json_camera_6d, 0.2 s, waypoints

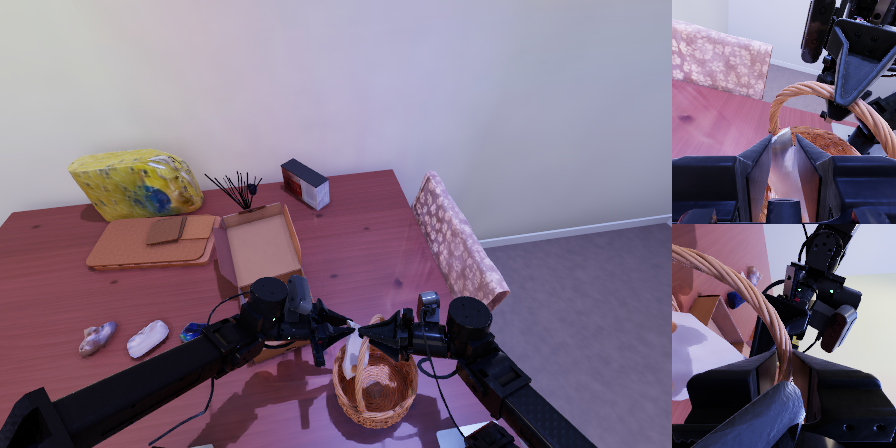R 53 203 580, -98 -3 21, -12 -74 -66, 13. L 25 206 630, 94 12 33, 22 52 -82, 20. Camera 801, -3 -69 -72
{"right": {"position": [0.053, 0.203, 0.580], "rotation": [-0.182, 0.667, -0.722, -0.118, -0.744, -0.658], "gripper": 0.013}, "left": {"position": [0.025, 0.206, 0.630], "rotation": [0.266, -0.845, -0.463, 0.223, 0.522, -0.824], "gripper": 0.020}}

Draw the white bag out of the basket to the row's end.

{"right": {"position": [0.054, 0.203, 0.584], "rotation": [-0.207, 0.655, -0.727, -0.125, -0.755, -0.644], "gripper": 0.000}, "left": {"position": [0.000, 0.176, 0.606], "rotation": [0.202, -0.876, -0.439, 0.218, 0.477, -0.851], "gripper": 0.013}}
